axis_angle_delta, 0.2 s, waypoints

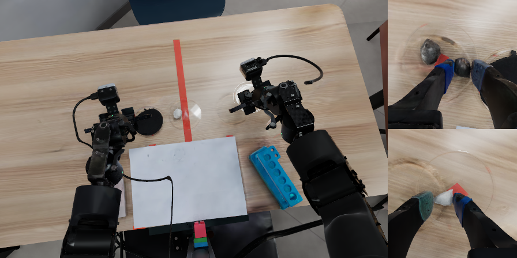R 406 -170 27, 37 13 -92, 33 -94 0, 21. L 384 183 22, 45 7 -89, 14 -99 0, 19. Camera 150 15 748, 24 -3 -97, -11 -99 0

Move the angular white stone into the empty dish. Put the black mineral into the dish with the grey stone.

right position: -0.1 0.2 0.1; rotation: 0.26 -0.61 0.75 0.3; gripper: 4.3
left position: 0.2 0.1 0.3; rotation: 0.04 -0.88 -0.47 0.6; gripper: 3.4
